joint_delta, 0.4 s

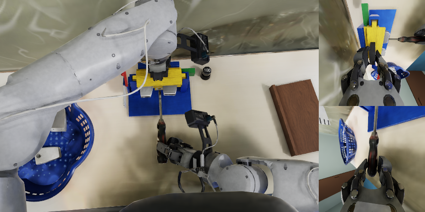R joints -10 -41 -23 -125 47 20 -18, 324 15 54, 42 71 -57, 11 -66 -75, 30. L joints -26 -86 32 -60 -14 -38 -64, 503 31 145, 4 -2 -100, -100 -5 -4, 15. Camera 189 27 908, 28 0 -96, 0 -100 0

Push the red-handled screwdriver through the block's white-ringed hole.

R512484513543508486533470 L500500500500500500500485
